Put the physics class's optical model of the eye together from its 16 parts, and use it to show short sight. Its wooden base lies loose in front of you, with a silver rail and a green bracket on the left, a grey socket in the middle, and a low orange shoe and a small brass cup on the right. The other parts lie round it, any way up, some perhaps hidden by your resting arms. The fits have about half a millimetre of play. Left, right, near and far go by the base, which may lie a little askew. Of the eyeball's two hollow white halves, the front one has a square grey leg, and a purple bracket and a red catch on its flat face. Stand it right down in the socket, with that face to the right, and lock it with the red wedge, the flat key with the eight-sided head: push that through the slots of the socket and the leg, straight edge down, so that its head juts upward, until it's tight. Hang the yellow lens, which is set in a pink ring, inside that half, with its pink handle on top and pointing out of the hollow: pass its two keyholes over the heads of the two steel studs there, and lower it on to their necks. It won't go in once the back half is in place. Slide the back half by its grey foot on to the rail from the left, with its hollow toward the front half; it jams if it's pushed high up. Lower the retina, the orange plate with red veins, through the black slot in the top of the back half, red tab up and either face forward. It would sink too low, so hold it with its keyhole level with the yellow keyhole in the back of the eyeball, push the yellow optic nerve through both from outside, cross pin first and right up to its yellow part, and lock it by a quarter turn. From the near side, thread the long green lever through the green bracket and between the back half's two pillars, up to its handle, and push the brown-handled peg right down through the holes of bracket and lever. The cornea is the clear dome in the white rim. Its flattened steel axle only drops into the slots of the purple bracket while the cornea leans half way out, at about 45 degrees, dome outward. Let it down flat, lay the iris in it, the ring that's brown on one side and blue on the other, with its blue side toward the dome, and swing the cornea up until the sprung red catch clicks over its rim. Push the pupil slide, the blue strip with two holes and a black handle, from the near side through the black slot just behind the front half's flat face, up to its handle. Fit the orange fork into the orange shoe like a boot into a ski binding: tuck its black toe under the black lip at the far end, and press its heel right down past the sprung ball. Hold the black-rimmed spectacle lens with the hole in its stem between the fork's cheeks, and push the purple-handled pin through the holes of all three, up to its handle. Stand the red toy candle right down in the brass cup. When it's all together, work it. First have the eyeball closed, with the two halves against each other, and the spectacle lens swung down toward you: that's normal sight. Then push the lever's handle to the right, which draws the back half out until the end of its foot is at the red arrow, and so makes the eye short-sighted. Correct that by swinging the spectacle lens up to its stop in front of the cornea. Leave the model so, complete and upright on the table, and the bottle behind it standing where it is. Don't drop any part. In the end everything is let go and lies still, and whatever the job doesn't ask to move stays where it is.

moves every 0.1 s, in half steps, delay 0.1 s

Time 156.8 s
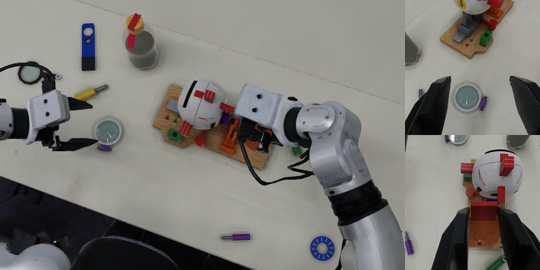C575 R510688306434570526533497594023e550660250 L451705308579559515519499402056e403656261

R466422537518504547490
R466422537516504545490
R466422537516504545490
R468422537517504547490
R466434535517504543490
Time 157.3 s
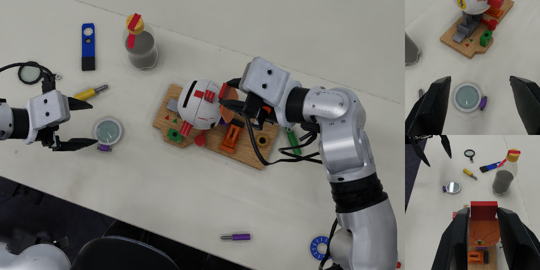C575 R503674314416541534537499593023e547664254 L451705308579559515519499402056e403656261

R461450535516504539490
R459480529511502526490
R463500521508500516490
R469510515505500509490
R474510511504500505490
